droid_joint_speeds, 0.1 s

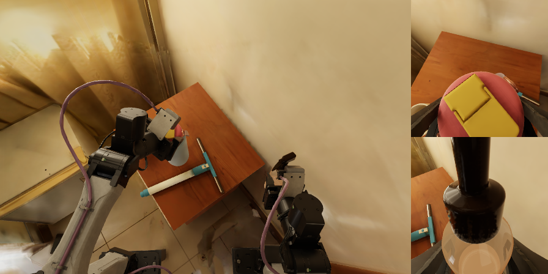R joints -3 32 45 -43 -1 0, 231 -238 269, 87 -2 -50, -3 -100 0, 48. L joints -17 82 82 -45 16 16, 364 68 287, 56 -47 -68, -64 -77 0, 69. Camera 78 -18 927, 39 -2 -92, -3 -100 2

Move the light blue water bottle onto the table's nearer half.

[0.00, 0.00, 0.00, 0.00, 0.00, 0.00, 0.95, -0.41, -0.67, -0.41, -0.18, -0.27, -0.28, 0.68]
